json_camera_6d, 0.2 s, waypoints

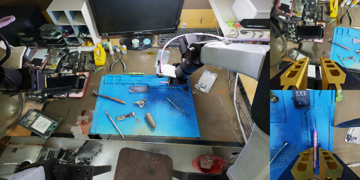R 168 -39 609, -25 34 91, 7 -93 37, 9. L -320 -20 415, -1 9 100, 99 -12 2, 25. Camera 552, -4 -49 -87
{"right": {"position": [0.168, -0.039, 0.609], "rotation": [-0.966, -0.159, -0.206, 0.074, -0.926, 0.369], "gripper": 0.009}, "left": {"position": [-0.320, -0.020, 0.415], "rotation": [-0.119, -0.989, 0.087, 0.993, -0.118, 0.022], "gripper": 0.025}}

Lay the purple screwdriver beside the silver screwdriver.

{"right": {"position": [0.187, -0.043, 0.558], "rotation": [-0.937, -0.234, -0.261, 0.127, -0.920, 0.371], "gripper": 0.000}, "left": {"position": [-0.320, -0.020, 0.415], "rotation": [-0.123, -0.989, 0.089, 0.992, -0.121, 0.021], "gripper": 0.025}}
